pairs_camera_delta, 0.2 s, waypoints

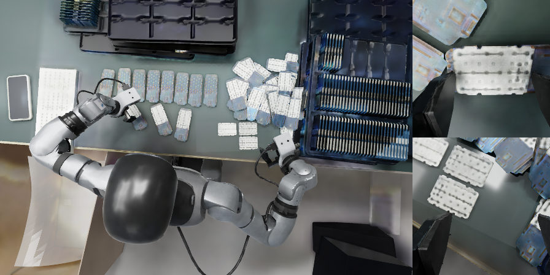R 226 24 731, -25 -47 85, 91 -42 3, 79. L -287 -101 797, 16 -3 99, 54 84 -6, 68. Camera 810, 0 -5 -100

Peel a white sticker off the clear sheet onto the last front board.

R: position x=+0 y=+0 z=+0 grip=+1 | L: position x=-1 y=+0 z=+2 rotation rx=+0.4 ry=+0.0 rz=+0.0 grip=+12
